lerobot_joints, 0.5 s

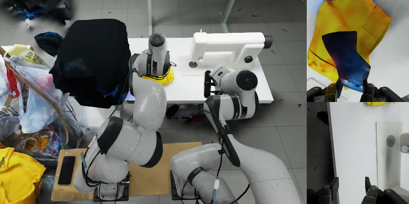R joints 14 -67 -31 -158 -33 123 -81, 359 -359 916, 50 -4 -87, 86 -7 50, 53. L joints 67 -34 -88 -115 -38 133 -149, 572 -83 852, 38 -7 -92, 56 81 17, 40. Camera -149 -38 1696, 48 1 -88, -2 -100 -2
{"right_j1.pos": 14.3, "right_j2.pos": -66.5, "right_j3.pos": -31.1, "right_j4.pos": -157.5, "right_j5.pos": -33.2, "right_j6.pos": 123.3, "right_j7.pos": -81.4, "right_grip.pos": 59, "left_j1.pos": 67.2, "left_j2.pos": -33.5, "left_j3.pos": -88.4, "left_j4.pos": -115.3, "left_j5.pos": -38.4, "left_j6.pos": 133.1, "left_j7.pos": -149.3, "left_grip.pos": 44}

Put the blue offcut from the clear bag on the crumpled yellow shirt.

{"right_j1.pos": 14.3, "right_j2.pos": -66.5, "right_j3.pos": -31.1, "right_j4.pos": -157.5, "right_j5.pos": -33.2, "right_j6.pos": 123.3, "right_j7.pos": -81.4, "right_grip.pos": 59, "left_j1.pos": 67.3, "left_j2.pos": -35.0, "left_j3.pos": -87.9, "left_j4.pos": -114.9, "left_j5.pos": -40.8, "left_j6.pos": 132.0, "left_j7.pos": -147.9, "left_grip.pos": 0}
